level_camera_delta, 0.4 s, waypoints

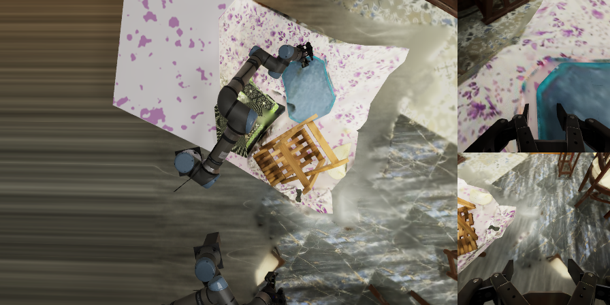R 192 1538 -611, 48 87 12, 20 2 -98, 88. L 422 1951 608, 56 82 14, 25 0 -97, 49. Camera 1967, -3 100 1, 100 3 0

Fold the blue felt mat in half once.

L500500500500500500459
